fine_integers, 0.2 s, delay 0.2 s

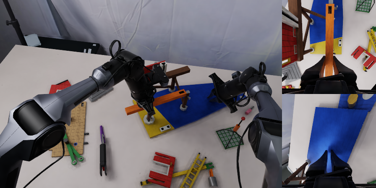R 551 -256 25, 28 34 -90, -68 -59 -43, 9. L 409 -5 127, 14 -20 -97, -85 -52 -1, 22. Camera -16 -55 734, 60 10 -79, 16 -99 0
55100,-25643,2548,-24674,10956,-1707,851,40893,-476,12655,26269,-14753,3407,2175

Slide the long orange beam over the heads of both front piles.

56106,-27939,4042,-24900,11170,-2610,804,40898,-462,12654,26265,-14754,3409,0
